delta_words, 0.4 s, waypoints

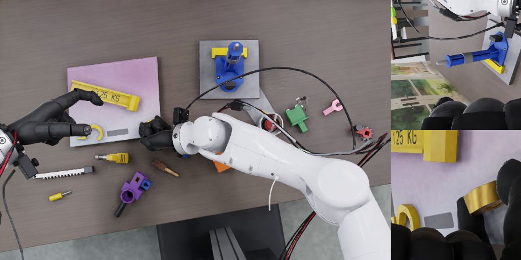R -134 1126 110, -18 87 46, 93 -1 38, 26, tips 11 -123 195, 13 -164 191, -3 -123 118, 10 -123 107, 23 -120 99. L -203 780 71, 99 6 -12, 4 74 68, 74, tips -50 97 200, -42 187 201, -27 122 116, -12 121 111, 6 120 104. Camera 1167, 0 100 8, 100 0 0

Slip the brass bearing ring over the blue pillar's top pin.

R up 6 tipaway 0 close 26l500500500 L right 0 tipaway 0 open 1t500500500i500500500
